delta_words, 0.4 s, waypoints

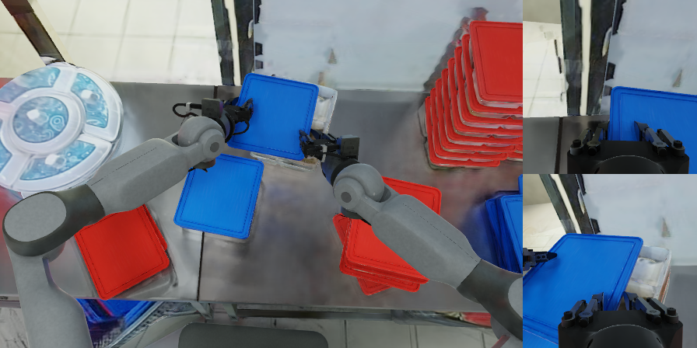R 115 1015 570, -27 60 76, 96 19 19, 31. L -45 1015 667, 27 58 77, 96 -16 -22, 37. Camera 1261, 0 91 41, 100 0 0

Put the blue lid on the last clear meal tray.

R right 11 down 4 away 11 cw 1 close 1 L right 28 down 6 away 12 cw 2 close 1
